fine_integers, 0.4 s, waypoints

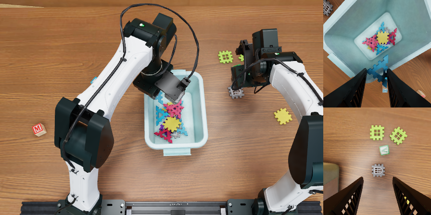R 400 -221 99, 32 6 -95, 15 -99 -1, 59. L 334 54 159, -8 -11 -99, -82 58 1, 41. Camera 13 33 896, 34 1 -94, 0 -100 -1
39953,-22090,9924,-30562,-2235,-5019,5939,33431,5362,15929,13895,-26741,907,4114

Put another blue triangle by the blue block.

37597,-18250,13373,-30814,-2262,-3857,5970,34389,10256,17845,15049,-25630,1316,3488
